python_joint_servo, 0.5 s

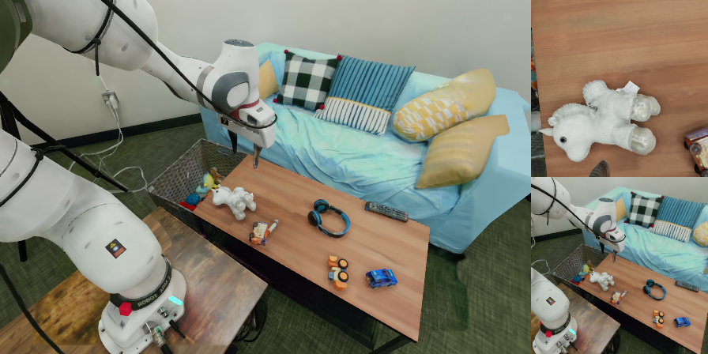R joints -1 -16 4 -147 2 133 49, 420 21 315, 0 2 -100, -6 -100 -2, 90. Camera 3 -359 820, 56 40 -73, 58 -82 0
arm.servo_j([-0.025, -0.272, 0.064, -2.567, 0.040, 2.323, 0.854])
arm.gripper.move(0.090)

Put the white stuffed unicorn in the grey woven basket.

arm.servo_j([-0.012, -0.233, 0.065, -2.655, 0.179, 2.487, 0.963])
arm.gripper.move(0.088)
